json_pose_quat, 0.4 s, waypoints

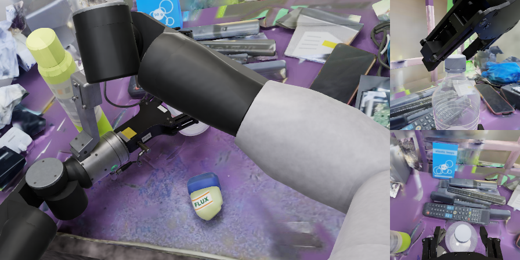R 547 17 202, 69 7 -72, 15 -99 5, 65. L 540 6 73, 75 -65 -12, -64 -76 11, 69. Camera 6 -207 731, 56 22 -79, 12 -97 -19
{"right": {"position": [0.547, 0.017, 0.202], "rotation": [0.007, -0.924, -0.080, -0.373], "gripper": 0.065}, "left": {"position": [0.540, 0.006, 0.073], "rotation": [0.265, 0.716, -0.222, 0.607], "gripper": 0.069}}

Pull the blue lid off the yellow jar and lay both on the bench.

{"right": {"position": [0.545, 0.014, 0.196], "rotation": [0.002, -0.927, -0.077, -0.368], "gripper": 0.070}, "left": {"position": [0.541, 0.006, 0.077], "rotation": [0.265, 0.713, -0.223, 0.610], "gripper": 0.070}}
